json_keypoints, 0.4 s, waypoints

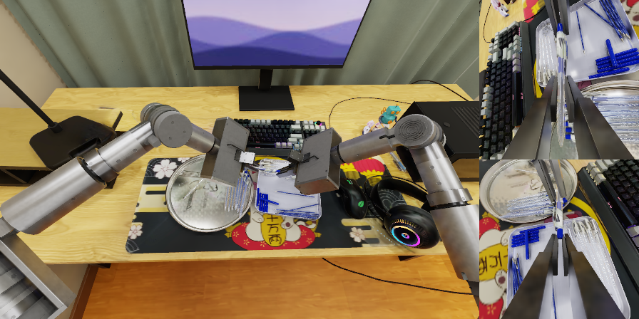R 600 -45 69, 19 62 -76, 95 -31 -1, 4. L 620 31 68, 15 -65 -75, -91 22 -37, 8. Camera 287 71 567, 58 0 -81, 1 -100 0
{"right": {"points": [577.9, -118.8, 160.5, 588.9, -41.1, 68.9, 611.9, -48.5, 68.6]}, "left": {"points": [602.1, 108.9, 157.6, 607.2, 33.8, 63.2, 632.1, 27.9, 73.2]}}

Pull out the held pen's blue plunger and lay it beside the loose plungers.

{"right": {"points": [574.1, -125.9, 161.8, 587.3, -48.9, 70.2, 606.3, -55.0, 69.9]}, "left": {"points": [600.9, 108.1, 157.3, 609.1, 32.3, 64.0, 627.2, 27.9, 71.4]}}
